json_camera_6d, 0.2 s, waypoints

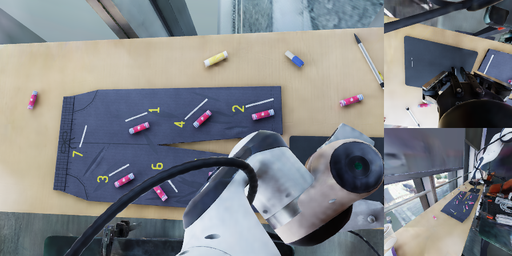R 266 111 793, 16 18 97, -97 19 12, 20. Camera 850, -17 -17 -97
{"arm": {"position": [0.266, 0.111, 0.793], "rotation": [0.165, 0.965, -0.206, -0.974, 0.192, 0.122], "gripper": 0.020}}

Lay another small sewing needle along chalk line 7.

{"arm": {"position": [0.270, 0.111, 0.798], "rotation": [0.173, 0.963, -0.207, -0.969, 0.204, 0.141], "gripper": 0.000}}
